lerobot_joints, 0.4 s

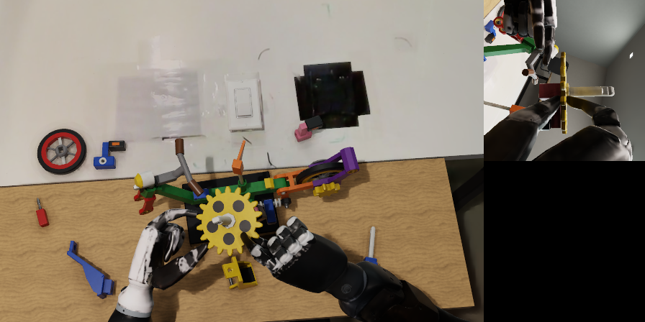R joints -28 -28 33 -37 -80 0 -10, 336 -8 302, 65 75 -12, -17 29 94, 4, tips 14 94 166, 13 119 185, 6 91 124, -8 97 116, -31 110 118. L joints -7 7 -12 -31 -11 15 -2, 360 53 257, 12 -90 41, 97 20 16, 40, tips -13 92 164, -12 153 170, -3 110 116, 11 112 111, 35 114 109. Camera 139 15 1118, 35 -4 -94, -12 -99 0
{"right_j1.pos": -27.9, "right_j2.pos": -28.0, "right_j3.pos": 32.8, "right_j4.pos": -37.1, "right_j5.pos": -80.0, "right_j6.pos": 0.2, "right_j7.pos": -10.4, "right_grip.pos": 4, "right_thumb_x.pos": 14.3, "right_thumb_y.pos": 93.9, "right_thumb_z.pos": 166.3, "right_index_x.pos": 13.5, "right_index_y.pos": 119.2, "right_index_z.pos": 185.2, "right_middle_x.pos": 6.2, "right_middle_y.pos": 91.4, "right_middle_z.pos": 123.9, "right_ring_x.pos": -8.5, "right_ring_y.pos": 96.9, "right_ring_z.pos": 116.3, "right_little_x.pos": -30.5, "right_little_y.pos": 110.3, "right_little_z.pos": 118.3, "left_j1.pos": -7.0, "left_j2.pos": 6.6, "left_j3.pos": -11.8, "left_j4.pos": -31.4, "left_j5.pos": -10.8, "left_j6.pos": 14.8, "left_j7.pos": -2.3, "left_grip.pos": 42, "left_thumb_x.pos": -12.5, "left_thumb_y.pos": 91.5, "left_thumb_z.pos": 163.9, "left_index_x.pos": -12.4, "left_index_y.pos": 152.7, "left_index_z.pos": 170.4, "left_middle_x.pos": -3.3, "left_middle_y.pos": 110.4, "left_middle_z.pos": 115.7, "left_ring_x.pos": 10.9, "left_ring_y.pos": 112.1, "left_ring_z.pos": 111.1, "left_little_x.pos": 34.5, "left_little_y.pos": 113.6, "left_little_z.pos": 109.3}

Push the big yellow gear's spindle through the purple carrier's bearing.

{"right_j1.pos": -27.9, "right_j2.pos": -28.0, "right_j3.pos": 32.7, "right_j4.pos": -37.1, "right_j5.pos": -80.0, "right_j6.pos": 0.2, "right_j7.pos": -10.4, "right_grip.pos": 0, "right_thumb_x.pos": 14.4, "right_thumb_y.pos": 93.3, "right_thumb_z.pos": 166.6, "right_index_x.pos": 13.4, "right_index_y.pos": 119.9, "right_index_z.pos": 185.5, "right_middle_x.pos": 6.2, "right_middle_y.pos": 91.4, "right_middle_z.pos": 123.9, "right_ring_x.pos": -8.5, "right_ring_y.pos": 96.9, "right_ring_z.pos": 116.3, "right_little_x.pos": -30.5, "right_little_y.pos": 110.3, "right_little_z.pos": 118.3, "left_j1.pos": -7.6, "left_j2.pos": 4.8, "left_j3.pos": -14.0, "left_j4.pos": -30.9, "left_j5.pos": -12.6, "left_j6.pos": 15.3, "left_j7.pos": -0.2, "left_grip.pos": 49, "left_thumb_x.pos": -12.4, "left_thumb_y.pos": 92.0, "left_thumb_z.pos": 163.8, "left_index_x.pos": -12.4, "left_index_y.pos": 152.0, "left_index_z.pos": 170.4, "left_middle_x.pos": -3.3, "left_middle_y.pos": 110.4, "left_middle_z.pos": 115.7, "left_ring_x.pos": 10.9, "left_ring_y.pos": 112.1, "left_ring_z.pos": 111.1, "left_little_x.pos": 34.5, "left_little_y.pos": 113.6, "left_little_z.pos": 109.3}
